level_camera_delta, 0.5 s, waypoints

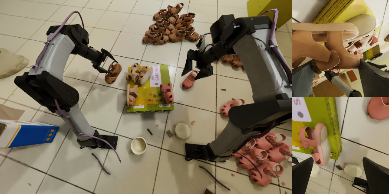R 220 425 278, -33 93 14, 94 34 -8, 85. L -218 441 358, 51 85 11, 54 -42 73, 71. Camera 612, -4 94 34, 100 4 0

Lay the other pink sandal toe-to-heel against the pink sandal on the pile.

R552496514474578525501 L562466425553580505493
